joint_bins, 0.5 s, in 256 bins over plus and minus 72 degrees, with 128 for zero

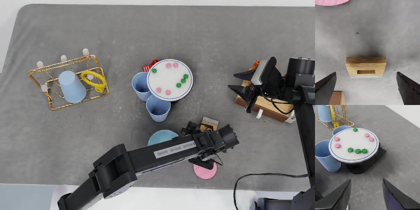R joints -5 86 73 -40 -53 -47, 375 -202 229, 42 76 -50, 87 -49 0, 39. L joints -66 129 101 -40 -23 138, 270 -143 41, 48 -15 -87, 32 95 1, 75. Camera -2 2 976, 37 3 -93, 2 -100 -2

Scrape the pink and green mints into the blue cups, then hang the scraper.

128 128 128 128 128 128 112 130 134 128 136 129 130 207
